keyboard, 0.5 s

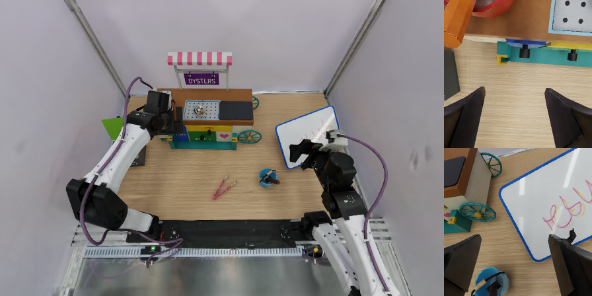R 283 639 372, -8 24 97, 96 27 1, 87. L -225 661 481, -3 76 65, 100 1 3, 74. Camera 863, -2 86 51, 100 2 0

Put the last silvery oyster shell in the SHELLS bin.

L> d47 r14 w30 e1
